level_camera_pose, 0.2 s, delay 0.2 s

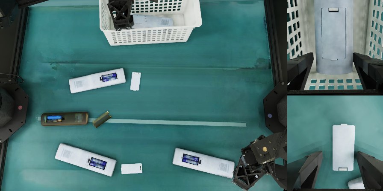R 312 795 -3, 23 96 -16, -60 1 -80, 40. L -53 735 458, 17 99 1, 6 0 -100, 49. Camera 809, 0 96 26, 100 0 0
R578699249523596484440501420040 L487684364517599501506500400049

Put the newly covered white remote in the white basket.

R578698249523596484441500420034 L487684364517599501506500400056
